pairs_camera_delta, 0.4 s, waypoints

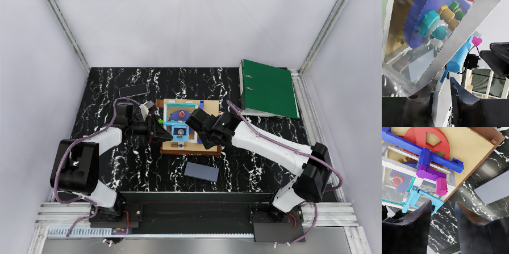R 49 29 878, 4 -7 100, 46 89 4, 34. L -86 38 937, 93 1 37, 34 -43 -84, 17. Camera 968, -1 -51 -86

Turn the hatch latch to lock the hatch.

R: position x=+35 y=-18 z=-5 rotation rx=-2.3 ry=-4.2 rz=+0.9 grip=+1 | L: position x=-12 y=+3 z=-13 rotation rx=+2.7 ry=-1.5 rz=+4.7 grip=-1
